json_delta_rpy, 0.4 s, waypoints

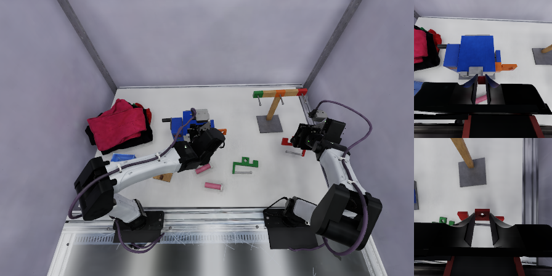R 306 -375 119, 75 7 -66, -3 -99 -14, 34. L 301 48 190, 91 5 -42, 6 -100 0, 18. Camera -114 14 860, 51 1 -86, -1 -100 -2

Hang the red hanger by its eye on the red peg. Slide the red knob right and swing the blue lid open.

{"right": {"position": {"x": 56.1, "y": -34.1, "z": 104.5}, "rotation": {"roll": -5.1, "pitch": -38.2, "yaw": 1.3}, "grip": 0.00}, "left": {"position": {"x": 0.3, "y": -6.3, "z": -0.1}, "rotation": {"roll": -0.3, "pitch": -0.4, "yaw": -0.4}, "grip": 0.00}}
